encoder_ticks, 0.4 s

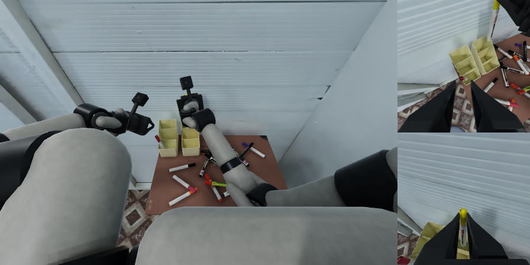R joints -1 -16 -33 -99 -12 37 14, 642 115 275, 93 27 -25, 29 -95 8, 14. L joints -13 84 -19 -127 72 30 1, 520 265 226, 64 -31 -71, -43 -90 0, 29. Torso joints 689. Base. Camera 63 58 651, 70 0 -72, 0 -100 0
2035,1863,1671,926,1916,2466,2202,14,1902,3003,1830,603,2866,2391,2063,29,689,0,0,2048

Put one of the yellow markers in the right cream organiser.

2089,1820,1683,970,1849,2349,2197,0,1902,3003,1830,603,2866,2391,2063,30,689,0,0,2048
